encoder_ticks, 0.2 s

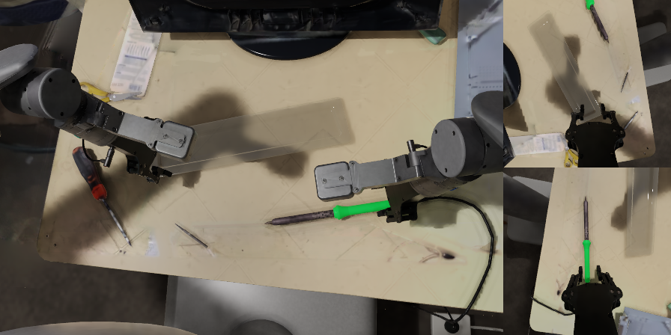R joints 23 69 -56 -106 0 12 59, 272 -234 51, -7 34 -94, 98 21 0, 34. L joints -54 44 83 -100 -4 34 -60, 329 101 69, -8 -29 -95, -97 23 2, 41. Camera 147 -195 844, 21 20 -96, 4 -98 -19
2310,2831,1407,841,2051,2189,2723,34,1430,2548,2991,915,1999,2437,1361,41

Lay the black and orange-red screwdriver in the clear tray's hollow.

2310,2831,1407,841,2051,2189,2723,34,1403,2632,3011,939,2026,2226,1305,44
